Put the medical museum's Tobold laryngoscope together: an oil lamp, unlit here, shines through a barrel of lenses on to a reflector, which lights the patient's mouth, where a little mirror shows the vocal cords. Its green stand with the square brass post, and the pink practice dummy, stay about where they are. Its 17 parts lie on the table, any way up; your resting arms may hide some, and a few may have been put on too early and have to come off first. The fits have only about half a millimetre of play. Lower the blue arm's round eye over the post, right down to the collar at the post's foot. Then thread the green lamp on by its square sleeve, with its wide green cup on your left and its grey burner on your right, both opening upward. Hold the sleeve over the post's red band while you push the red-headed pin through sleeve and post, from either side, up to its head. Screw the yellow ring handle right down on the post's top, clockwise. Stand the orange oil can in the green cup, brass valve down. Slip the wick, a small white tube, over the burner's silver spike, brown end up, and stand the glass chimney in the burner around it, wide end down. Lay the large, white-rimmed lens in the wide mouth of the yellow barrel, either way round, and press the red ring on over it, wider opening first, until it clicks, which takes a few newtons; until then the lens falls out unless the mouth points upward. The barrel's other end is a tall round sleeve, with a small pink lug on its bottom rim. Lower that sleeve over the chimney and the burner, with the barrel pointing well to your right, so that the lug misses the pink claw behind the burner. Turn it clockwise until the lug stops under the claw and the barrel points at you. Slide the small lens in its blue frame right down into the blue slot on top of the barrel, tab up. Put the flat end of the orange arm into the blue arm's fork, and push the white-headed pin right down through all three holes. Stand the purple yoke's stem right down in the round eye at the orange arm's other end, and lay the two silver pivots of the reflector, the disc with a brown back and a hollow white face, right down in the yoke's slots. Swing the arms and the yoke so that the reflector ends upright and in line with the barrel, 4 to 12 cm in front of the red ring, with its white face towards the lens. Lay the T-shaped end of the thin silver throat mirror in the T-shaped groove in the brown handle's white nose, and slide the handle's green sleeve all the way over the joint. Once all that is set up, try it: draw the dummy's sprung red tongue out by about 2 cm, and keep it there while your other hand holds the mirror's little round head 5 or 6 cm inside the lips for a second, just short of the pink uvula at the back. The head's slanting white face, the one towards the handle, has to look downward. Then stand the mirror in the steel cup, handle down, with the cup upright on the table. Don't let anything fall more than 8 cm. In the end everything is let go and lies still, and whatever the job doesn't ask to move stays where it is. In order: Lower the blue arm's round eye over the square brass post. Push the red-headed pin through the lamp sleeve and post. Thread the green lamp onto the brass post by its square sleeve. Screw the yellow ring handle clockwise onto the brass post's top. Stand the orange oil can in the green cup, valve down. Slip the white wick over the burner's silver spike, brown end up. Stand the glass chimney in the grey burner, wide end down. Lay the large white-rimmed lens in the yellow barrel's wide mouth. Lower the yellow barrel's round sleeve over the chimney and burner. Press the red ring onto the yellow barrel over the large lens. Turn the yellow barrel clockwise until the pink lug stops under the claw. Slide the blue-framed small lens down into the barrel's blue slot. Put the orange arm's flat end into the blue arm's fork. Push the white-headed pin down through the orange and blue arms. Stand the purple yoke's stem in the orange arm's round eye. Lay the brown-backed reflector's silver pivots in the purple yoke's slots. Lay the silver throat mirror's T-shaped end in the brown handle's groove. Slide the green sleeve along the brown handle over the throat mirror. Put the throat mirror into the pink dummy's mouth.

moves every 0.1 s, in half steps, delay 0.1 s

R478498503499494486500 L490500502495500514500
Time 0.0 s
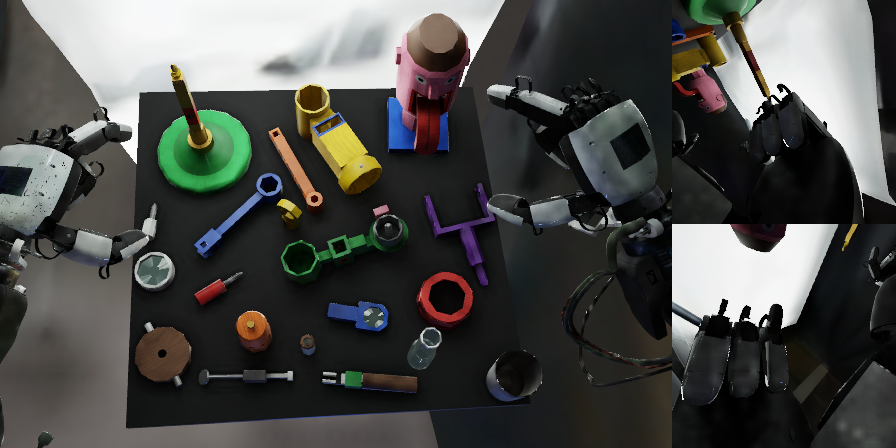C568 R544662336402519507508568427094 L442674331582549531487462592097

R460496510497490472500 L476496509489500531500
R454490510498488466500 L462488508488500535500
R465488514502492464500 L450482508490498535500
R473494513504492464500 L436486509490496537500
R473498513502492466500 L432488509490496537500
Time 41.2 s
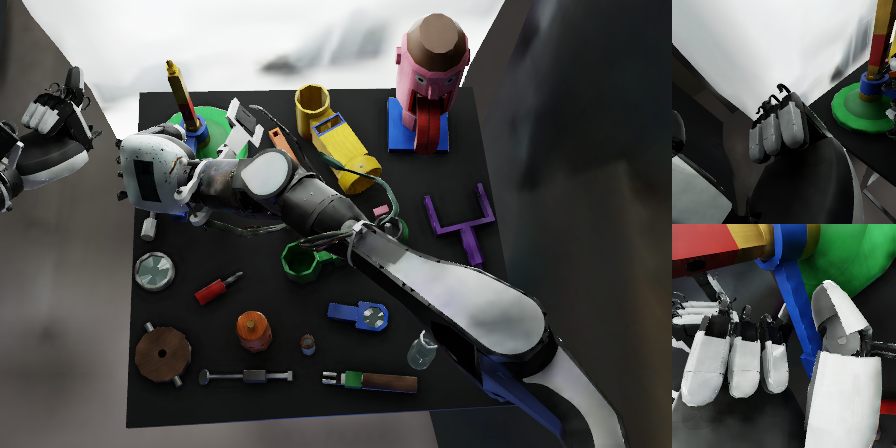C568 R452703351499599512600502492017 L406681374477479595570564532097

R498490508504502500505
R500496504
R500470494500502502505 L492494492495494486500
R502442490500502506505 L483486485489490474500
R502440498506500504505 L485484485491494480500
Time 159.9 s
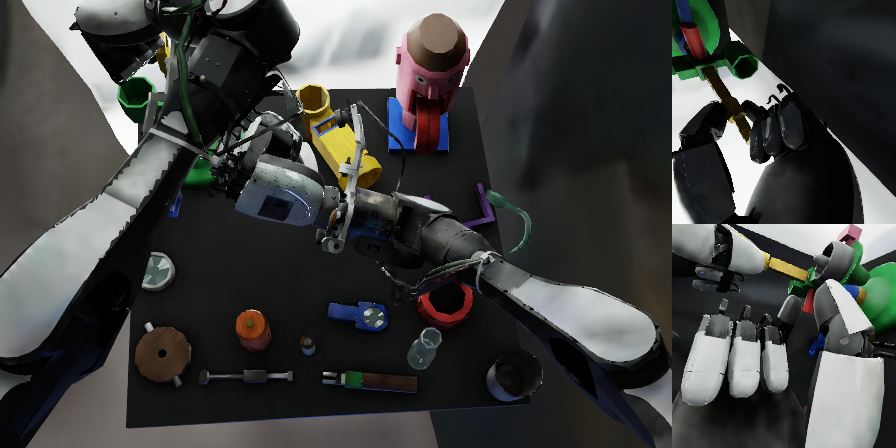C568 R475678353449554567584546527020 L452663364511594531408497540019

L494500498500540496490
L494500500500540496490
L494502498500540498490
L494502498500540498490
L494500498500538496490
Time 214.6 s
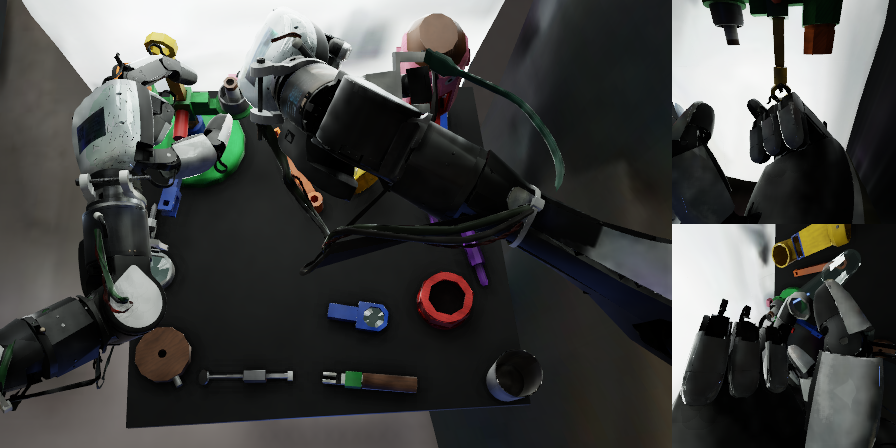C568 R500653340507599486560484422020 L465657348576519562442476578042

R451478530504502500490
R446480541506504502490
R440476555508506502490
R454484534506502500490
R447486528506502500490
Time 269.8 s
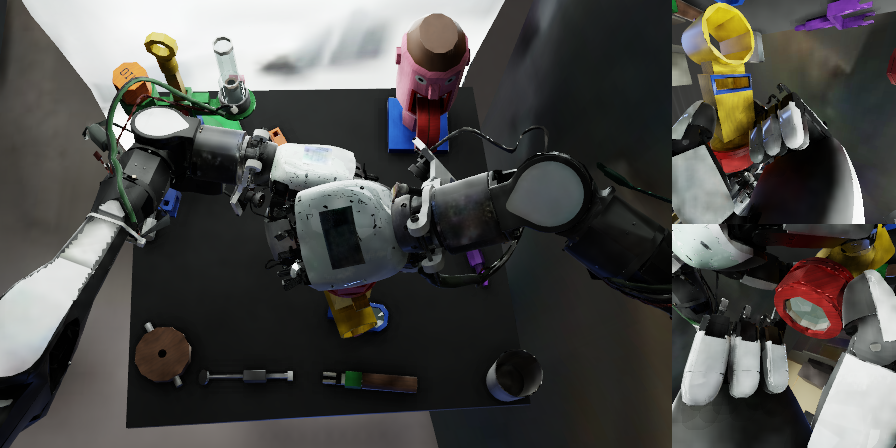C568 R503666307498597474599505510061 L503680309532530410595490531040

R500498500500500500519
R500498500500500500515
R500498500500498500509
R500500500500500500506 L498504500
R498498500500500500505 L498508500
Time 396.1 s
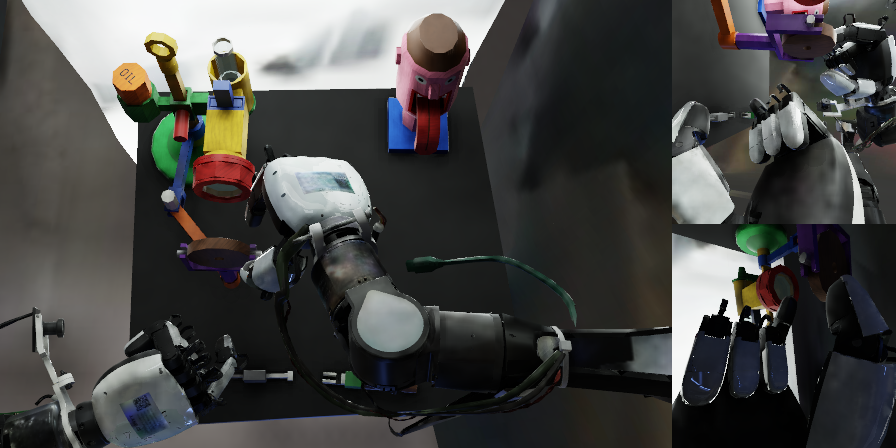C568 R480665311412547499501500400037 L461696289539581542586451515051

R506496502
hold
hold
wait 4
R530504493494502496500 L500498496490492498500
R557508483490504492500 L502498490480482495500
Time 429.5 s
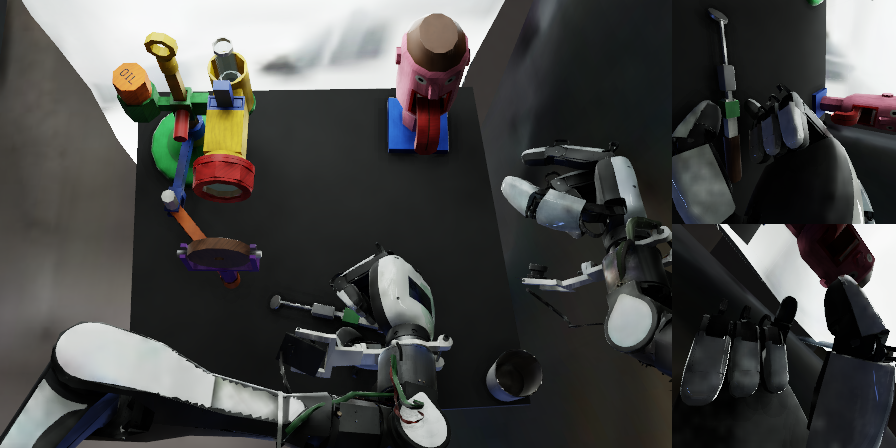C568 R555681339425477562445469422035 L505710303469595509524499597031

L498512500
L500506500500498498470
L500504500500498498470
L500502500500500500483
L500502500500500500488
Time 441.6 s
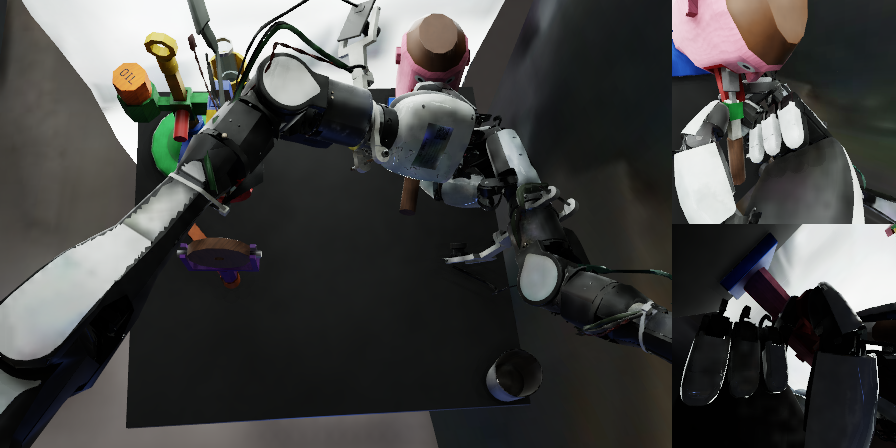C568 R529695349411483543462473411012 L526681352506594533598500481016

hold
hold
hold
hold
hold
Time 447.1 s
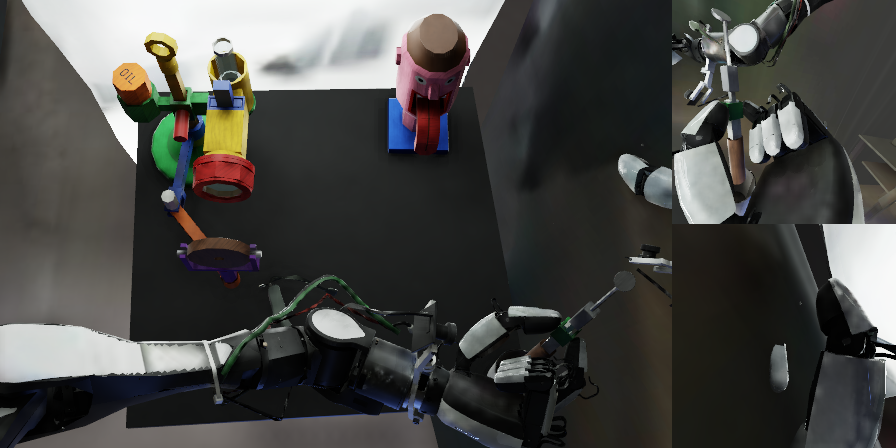C568 R588678344432498573428485433023 L558670288576501564564501423016

hold
hold
L500516490508504500490
L499532482514508501490
L497546482512508501490
L495548484510506502490
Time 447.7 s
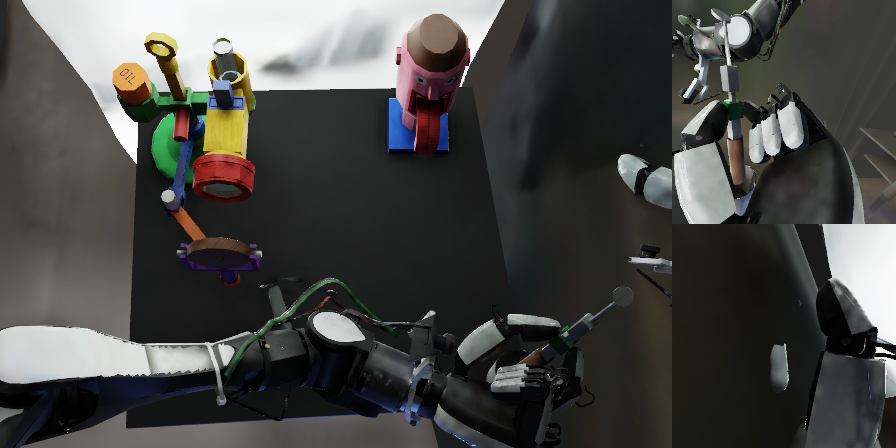C568 R588678344432498573428485432023 L558673286578497562562506422016

L495546488508502500490
L498540490
L498534492502500500490
L500518496
L500514498
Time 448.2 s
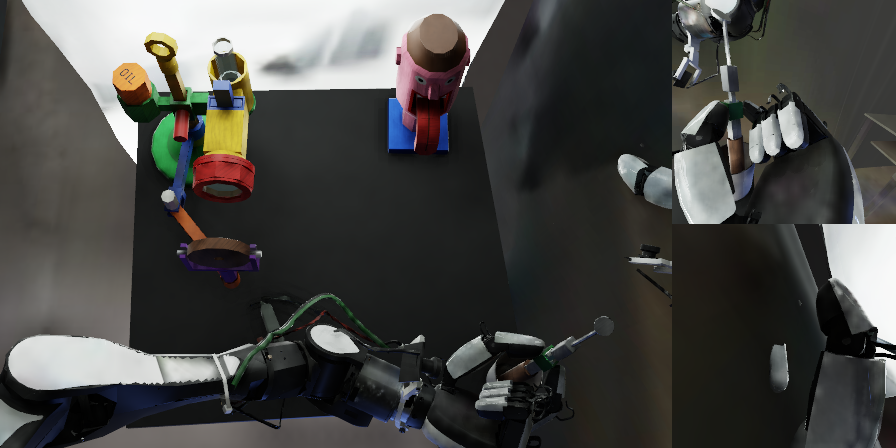C568 R588678344432498573428485432023 L556682284579494561561510421016

L500512498
L498516496502502500490
L498516496
L500516498
L500516498
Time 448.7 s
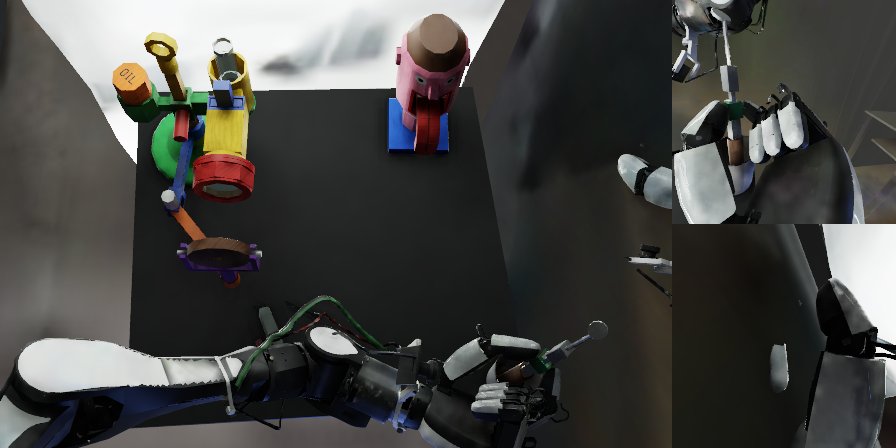C568 R588678344432498573428485432023 L556685284580493560561511421016

L500512496
L500506498
hold
hold
hold
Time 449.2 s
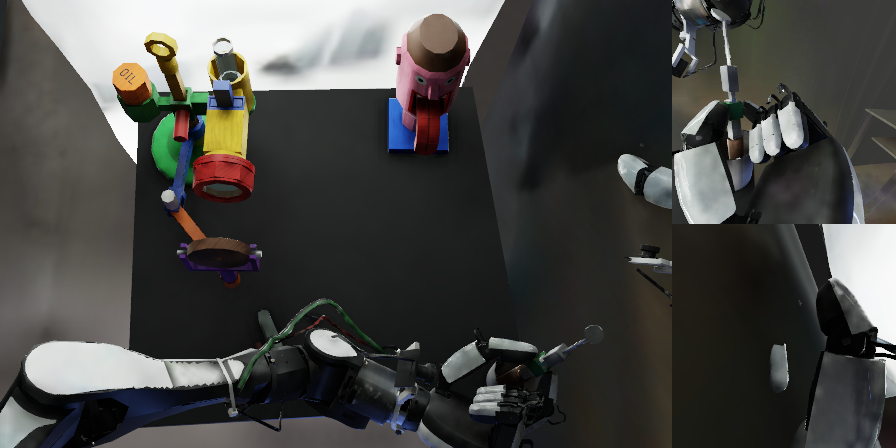C568 R588678344432498573428485432023 L556688283580493560560511421016

L500500498500500500533
L500500500500500500533
L500500500500500500524
L500500500500500500515
L500500500500500500510
L500500500500500500507
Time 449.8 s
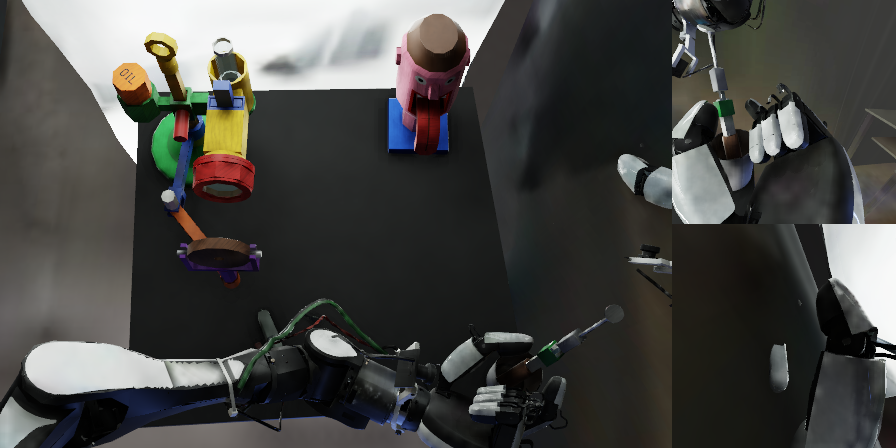C568 R588678344432498573428485432023 L556688283580493560560511421036

L500500500500500500505
L500500500500500500505
hold
L490498492
L481496485
L461488472
L444482464
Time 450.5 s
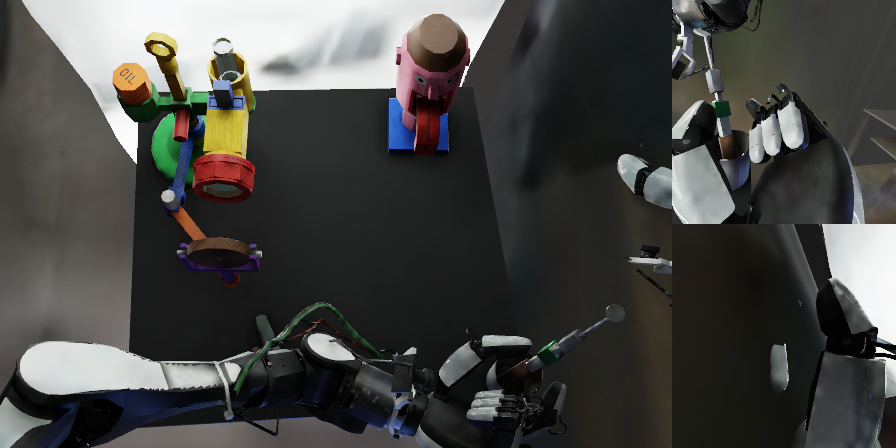C568 R588678344432498573428485432023 L554686281580492560560511421038

L455488480
L451476480
L443462471
L432444461
L430440461
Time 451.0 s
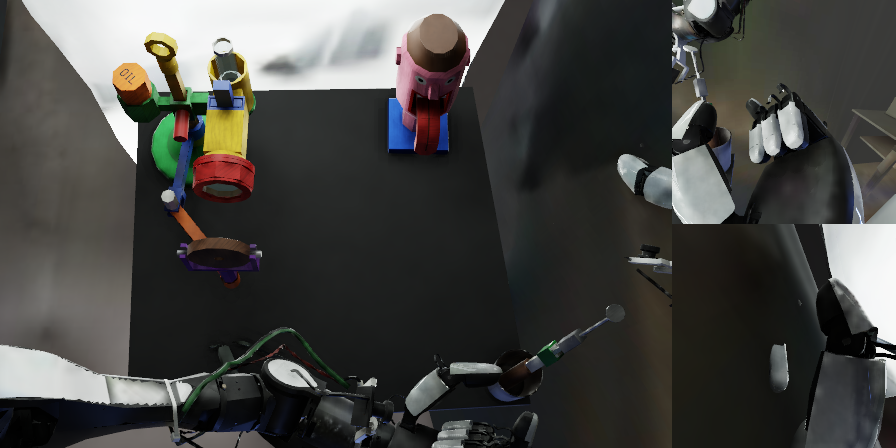C568 R588678344432498573428485432024 L544679272580492559560510420038

L451462484
L474488501
L490504508
L496504504
L498502504
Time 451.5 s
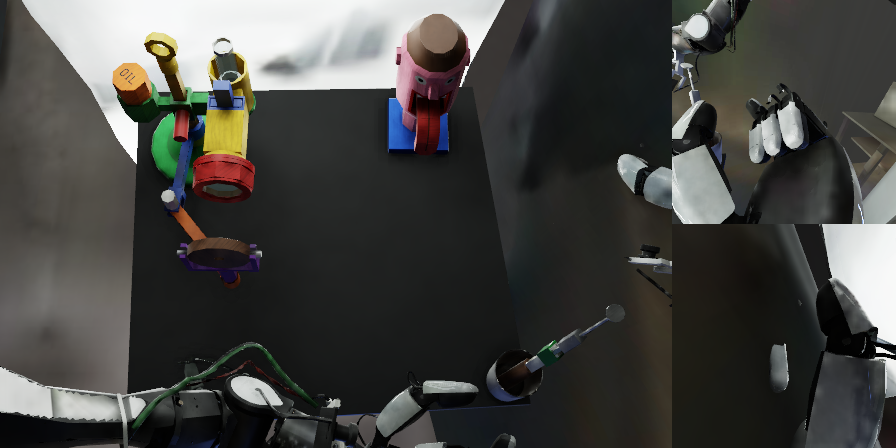C568 R588678344432498573428485432024 L537673267580492559560510420038

L498502504
hold
hold
hold
hold
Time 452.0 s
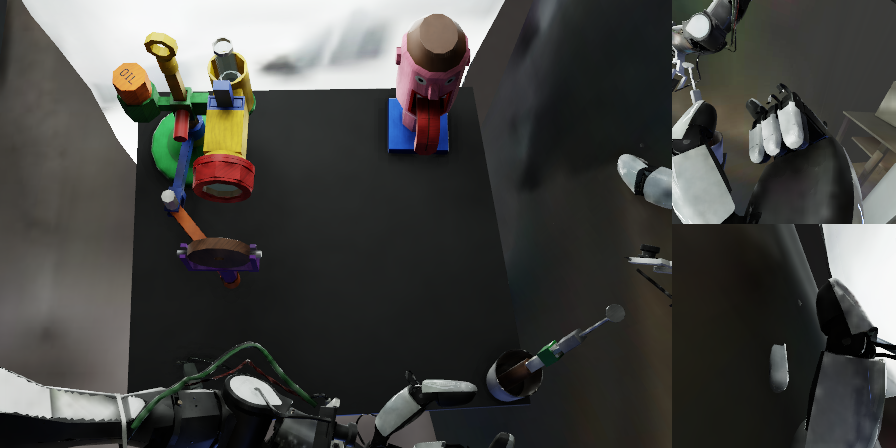C568 R588678344432498573428485432024 L536673268580492559560510421038

hold
hold
hold
hold
hold
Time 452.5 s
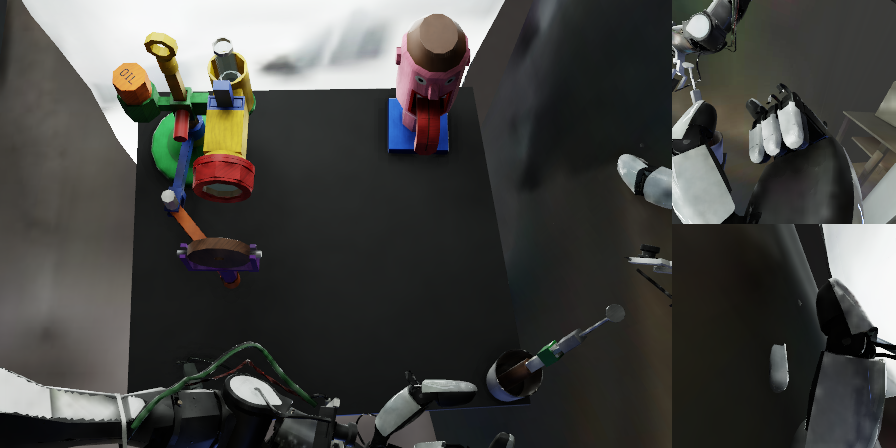C568 R588678344432498573428485432024 L536673268580492559560510421038

hold
hold
hold
hold
hold
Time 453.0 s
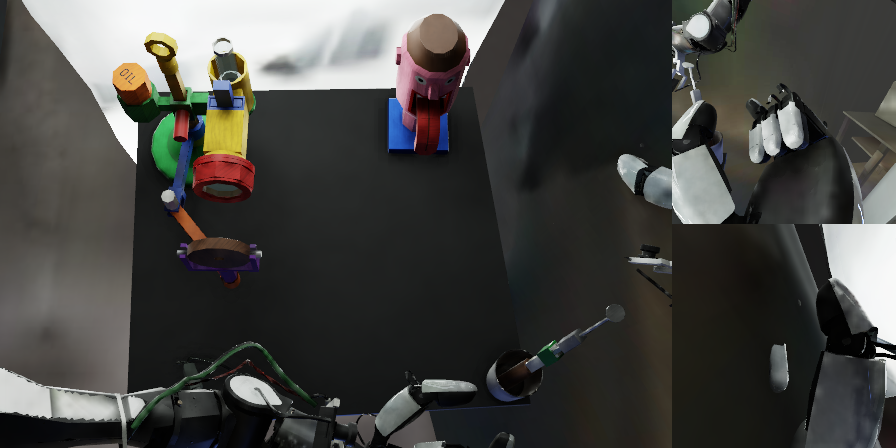C568 R588678344432498573428485432024 L536673268580492559560510421038

done
